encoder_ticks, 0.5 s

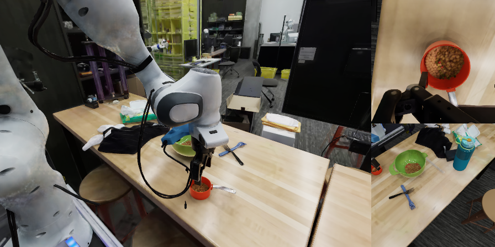R joints -25 -3 -7 -152 1 151 46, 367 -221 63, 2 0 -100, 98 19 2, 88. Camera -27 -459 497, 70 54 -46, 60 -80 -2
1767,2018,1972,321,2064,3763,2576,88

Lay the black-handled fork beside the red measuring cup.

1782,2060,2018,474,2051,3641,2801,87
